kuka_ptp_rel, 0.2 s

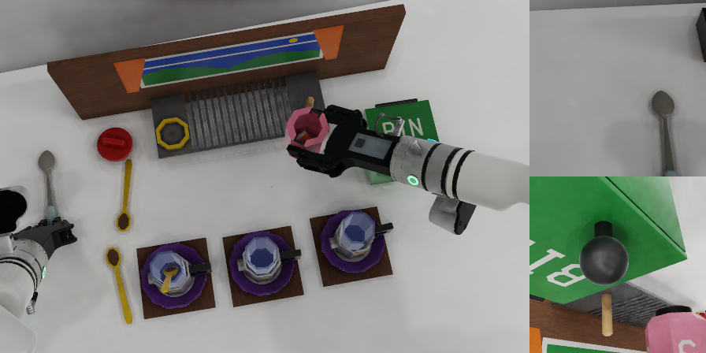R joints 28 99 53 61 -56 24 -265, 465 -57 117, 53 68 -50, -78 62 2, 52. L joints -25 -84 -42 -76 -28 39 127, 425 317 15, 50 1 -86, 2 -100 0, 12. Camera 174 51 929, 29 -5 -96, -16 -99 0

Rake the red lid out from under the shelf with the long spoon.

R: GRIP(10.6)
L: PTP_REL {A1 0.00, A2 0.10, A3 -0.04, A4 -0.13, A5 -0.14, A6 0.16, A7 0.00}
L: GRIP(26.2)
